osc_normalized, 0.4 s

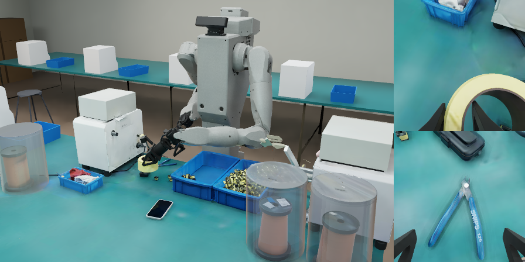R 256 -205 70, 61 -19 -77, -31 -95 0, 89. L 564 -154 140, 29 -66 -69, -92 -40 0, 28. Camera 1926 870 923, -83 -44 -34, -47 88 0

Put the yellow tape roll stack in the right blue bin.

[0.000, 0.000, 0.000, 0.000, 0.000, 0.000, -1.00, -0.183, 0.214, 0.074, -0.028, -0.020, 0.007, 1.00]
